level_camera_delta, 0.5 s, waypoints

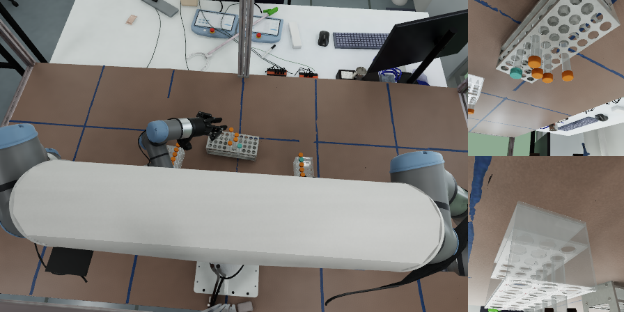R 309 1296 483, -33 56 76, -92 0 -40, 15. L -50 1122 661, 73 54 43, -51 0 86, 36. Camera 1394, 0 91 42, 100 0 0

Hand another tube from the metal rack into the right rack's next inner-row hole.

R502498495499500500514 L500501500500500500501
